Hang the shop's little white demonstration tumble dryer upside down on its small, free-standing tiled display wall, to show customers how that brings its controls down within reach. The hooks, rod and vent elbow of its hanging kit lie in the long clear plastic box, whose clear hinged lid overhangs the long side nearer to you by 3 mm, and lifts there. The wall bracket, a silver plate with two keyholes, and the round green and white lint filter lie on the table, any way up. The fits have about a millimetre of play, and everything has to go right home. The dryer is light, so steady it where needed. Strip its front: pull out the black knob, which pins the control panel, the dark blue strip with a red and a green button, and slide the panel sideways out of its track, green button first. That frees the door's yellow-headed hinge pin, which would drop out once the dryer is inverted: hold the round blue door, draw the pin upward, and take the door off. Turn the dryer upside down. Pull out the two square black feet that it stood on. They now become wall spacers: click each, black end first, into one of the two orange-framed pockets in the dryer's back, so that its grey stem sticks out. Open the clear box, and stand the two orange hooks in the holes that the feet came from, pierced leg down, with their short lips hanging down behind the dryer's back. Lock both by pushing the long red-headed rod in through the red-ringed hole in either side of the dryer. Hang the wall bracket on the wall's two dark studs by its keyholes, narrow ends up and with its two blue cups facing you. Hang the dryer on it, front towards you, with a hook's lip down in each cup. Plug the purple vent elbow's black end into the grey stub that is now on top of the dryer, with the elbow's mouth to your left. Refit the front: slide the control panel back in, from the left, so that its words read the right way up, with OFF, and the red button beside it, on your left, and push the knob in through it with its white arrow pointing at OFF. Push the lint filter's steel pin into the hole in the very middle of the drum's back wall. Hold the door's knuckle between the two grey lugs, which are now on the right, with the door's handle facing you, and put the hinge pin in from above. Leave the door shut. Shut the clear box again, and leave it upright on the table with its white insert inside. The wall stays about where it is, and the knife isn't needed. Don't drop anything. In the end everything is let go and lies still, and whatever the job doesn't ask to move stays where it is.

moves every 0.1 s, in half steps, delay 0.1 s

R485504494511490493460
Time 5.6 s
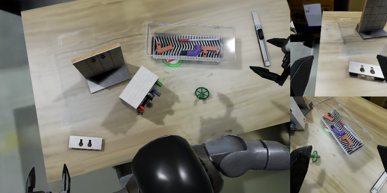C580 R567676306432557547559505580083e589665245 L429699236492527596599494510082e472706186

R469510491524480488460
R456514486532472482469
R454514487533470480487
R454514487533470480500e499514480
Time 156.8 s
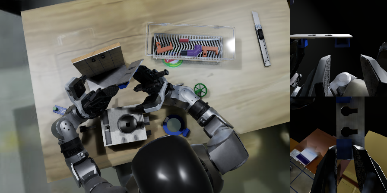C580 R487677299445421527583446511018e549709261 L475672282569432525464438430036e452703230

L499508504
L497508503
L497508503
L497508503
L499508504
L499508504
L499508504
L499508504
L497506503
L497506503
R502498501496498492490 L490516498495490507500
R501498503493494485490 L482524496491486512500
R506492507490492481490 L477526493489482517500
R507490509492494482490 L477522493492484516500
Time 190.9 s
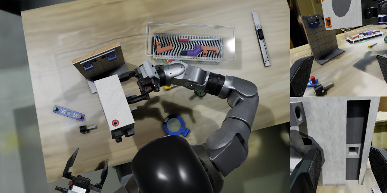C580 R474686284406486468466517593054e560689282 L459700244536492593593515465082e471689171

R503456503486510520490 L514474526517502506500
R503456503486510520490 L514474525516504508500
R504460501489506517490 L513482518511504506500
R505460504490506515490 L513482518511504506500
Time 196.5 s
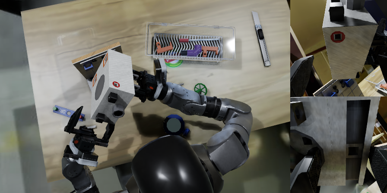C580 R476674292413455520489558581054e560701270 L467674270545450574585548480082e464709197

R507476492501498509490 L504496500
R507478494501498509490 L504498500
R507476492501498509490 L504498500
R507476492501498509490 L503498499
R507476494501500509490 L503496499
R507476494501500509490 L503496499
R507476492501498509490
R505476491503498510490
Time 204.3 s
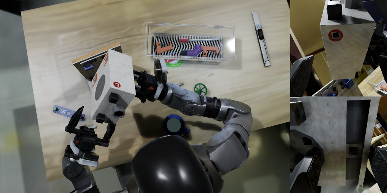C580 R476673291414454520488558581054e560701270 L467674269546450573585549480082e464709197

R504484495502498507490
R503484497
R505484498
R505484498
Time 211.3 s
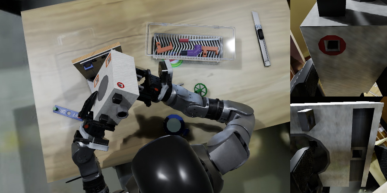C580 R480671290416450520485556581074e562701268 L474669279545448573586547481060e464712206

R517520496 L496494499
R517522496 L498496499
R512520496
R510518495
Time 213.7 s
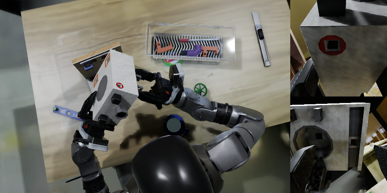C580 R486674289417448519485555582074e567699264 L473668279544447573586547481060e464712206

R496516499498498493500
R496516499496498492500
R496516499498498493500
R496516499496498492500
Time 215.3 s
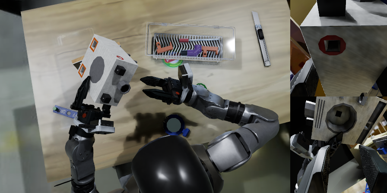C580 R493677287412455511483552584035e575692263 L469665289532472590573568496060e453707211

R515528499499494485500 L491506524513464535490
R513528499499494485500 L495510519516464536490
R515530499497494484500 L496512518521466536490
R515530501497494484500 L499514515525468535490
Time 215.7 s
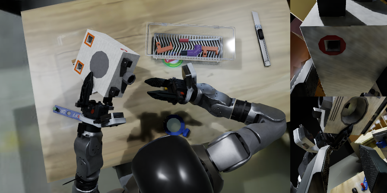C580 R495679286409459506483551584035e577688263 L470666292521470593558580513060e453707212

R515528501497492484500 L500516513527472536490
R515528501497492484500 L504520508529474536490
R515530501497494484500 L505522504529478536490
R515532501497494484500 L506524500531480537490
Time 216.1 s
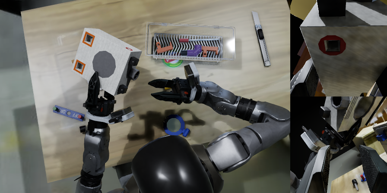C580 R498681285407464501481551584035e579685264 L471669294515458590539586534060e454708212

R513534500496494483500 L508524496530484539490
R513534500496494482500 L507526494530486539490
R513534500496496482500 L507530492530488539490
R515534501496496483500 L504532489530492539490
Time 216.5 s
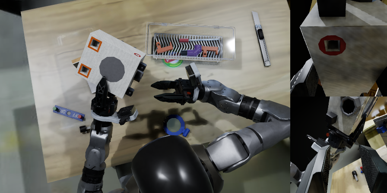C580 R500684284405470496480551583035e580682264 L473673294519446582518584551060e454708211

R515534501496496483500 L504532489528494540490
R511528504497496486500 L501520492519496530490
R510530502497496486500 L499518491517498528490
R510532502496496488500 L495518490519498529490
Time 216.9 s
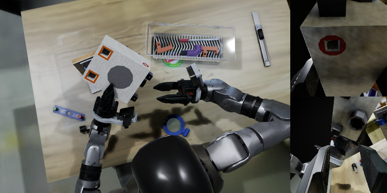C580 R501687283404475493480552583035e581680264 L476678292530440574503578562060e453707211

R510532502496498488500 L495520492517498528490
R511534500495498485500 L495518492515500527490
R509532499497496486500 L493516489514500526490
R510534497497496486500 L493516491514500525490
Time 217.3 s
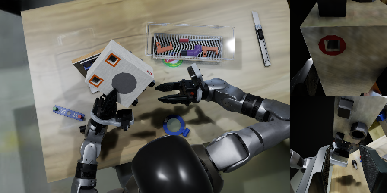C580 R502689283403477491480553582035e581680264 L477682290542439568494572569060e451706212

R509532499497496486500 L492512493513500522490
R509528499496498488500 L491510495512500519490
R509528499496498488500e503502493 L489510494510500519490
R508528501496498488500 L489508494508500518490
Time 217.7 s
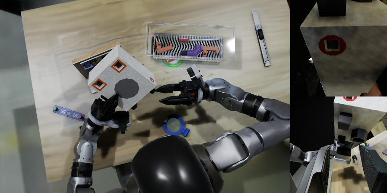C580 R503692282403480488479554581035e581679264 L477685288551441562489568573060e449704213

R508526501496498488500 L489506494508500518490
R507526503498500489500 L489506496507500515490
R507524503498500489500 L488506498508498514490
R507524503497500490500 L487502500507496511490
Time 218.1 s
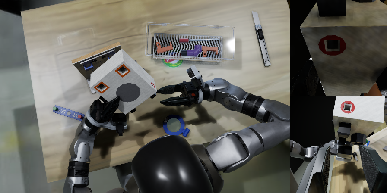C580 R504693282403481487479554581035e581680264 L477687286558444559487565575060e447703213

R508522501497500490500 L487502500508496512490
R508524501495500490500 L488500498508498512490
R508524501496500488500 L488504498508500514490
R508526501496498488500 L488504498508500514490
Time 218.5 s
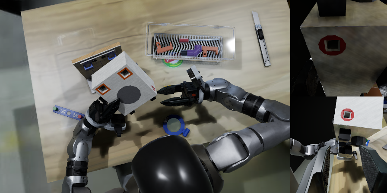C580 R504694282403482486478554581035e581680264 L478689285562446556485563576060e447702214

R508526501496498488500 L488504498508498514490
R508526501496498488500 L486504497508498514490
R508524501495500490500 L486504497507498515490
R508524501497500490500 L487502500508498514490
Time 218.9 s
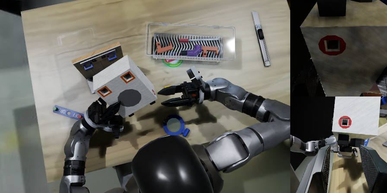C580 R505695281402484485478555581035e581680264 L478690284568449553484561578060e446701214

R506522502497500490500 L487500501507496509490
R506520502497500490500 L488496504506494507490
R505516504496502492500 L487494506505494504490
R505516504496502492500 L487492506505494504490
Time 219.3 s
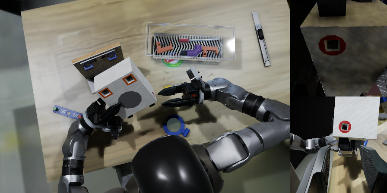C580 R505696281402485484478555581035e581680264 L478692283570451552484560579060e445701214

R505516504496502492500 L487492506505494504490
R505516504496502492500 L485492505506492502490
R505516504496502492500 L485492505506492502490
R505516504496502492500 L485492505506492502490
R506514502496502492500 L485492505506492502490
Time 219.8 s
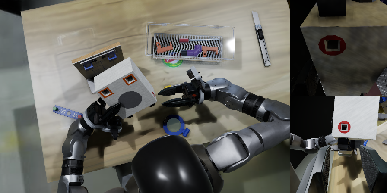C580 R505696281402486484479555581035e581680264 L478692283571451552484560579060e445701214

R504510501498500495500 L485492505506492502490
R502506501 L485492505506492502490
L487492506506494502490
L490496505504496501490
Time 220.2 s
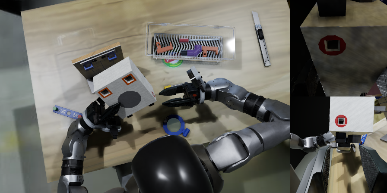C580 R505698281402488485481557580035e581680264 L477691283570451552482559579060e445701214

L495498502
L497496501
L497496501
L497496501
L497496501
L497496501
L497496501
L497496501
L497496501
L497496501
hold
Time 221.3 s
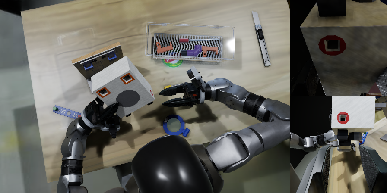C580 R505698281402488484480557580035e581680264 L476691284570451552481558579060e445701214

hold
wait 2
R484498496498502499495
R473496492498502499495
R467494490
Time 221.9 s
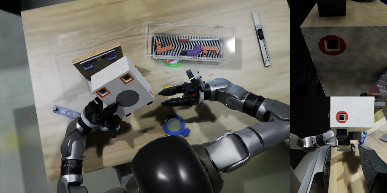C580 R504698281402488485481557580032e581680264 L476691284570451552481558580060e445700215

R474496490
R478496492
R481498493
R483498494
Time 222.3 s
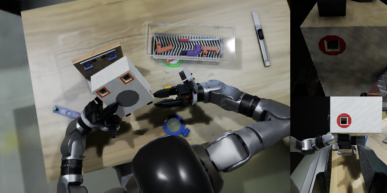C580 R500697280402488486482557580031e580682265 L476691284570451552481558580060e445700215

R485498494
R485496494
R485496494
R489496496
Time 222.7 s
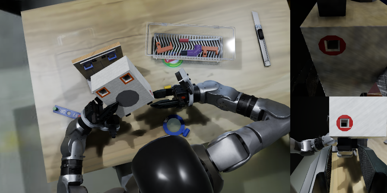C580 R497697280402489486482558580031e579684265 L476691284570451552481558580060e445700215

R493498495
R497498497
R497498497
R499498497
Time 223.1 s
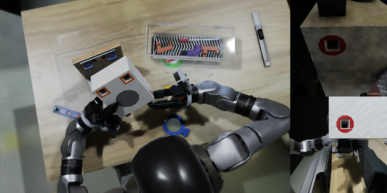C580 R496697279402489485482558580031e579684266 L476691284570451552481558580060e445700215

R499498497
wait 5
R500498500500500500470
R500500500500500500470
R500500500500500500483
R500500500500500500486
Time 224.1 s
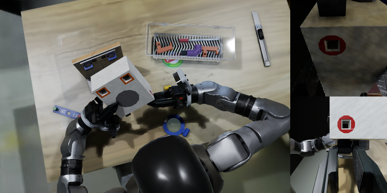C580 R496697279402489485481558580015e579684266 L476691284570451552481557580060e445700215

R500500500500500500486
R500500500500500500486
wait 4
R504506495
R510514491
R516524487
R516526485
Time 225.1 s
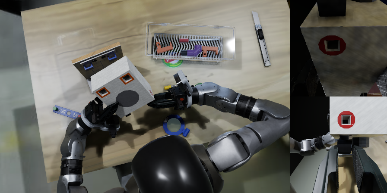C580 R497698278402489486482558580015e579685265 L476691284570451552481557580060e445700215

R516524487
R510516491
R509514493
R509514493
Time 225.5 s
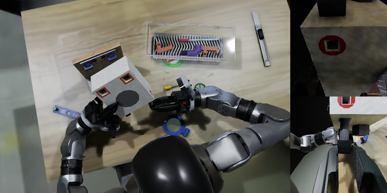C580 R499702276402489485482557580015e579686263 L476691284570451552481557580060e445700215

R509514493
R508514495
R508514495
R509514493
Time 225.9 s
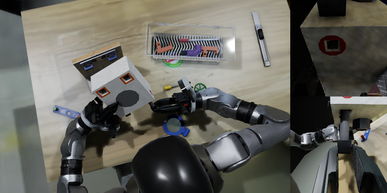C580 R500704275402488485481557580015e580686262 L476691284570451552481558580060e445700215

R508512495
R506508496
R503506499
R503504499
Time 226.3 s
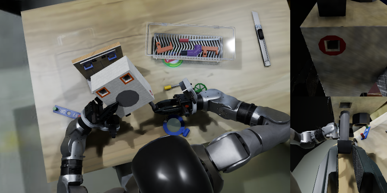C580 R501705275402488485481557580015e580687261 L476691284570451552481558580060e445700215

R503504499
hold
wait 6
Re498518478
Re493538455
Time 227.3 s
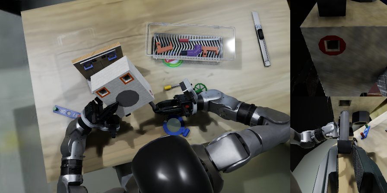C580 R501705274402488485481558579015e580688259 L476691284570451552481558580060e445700215

Re486550441
R500496504e477550447
Re470550450
Re460550453
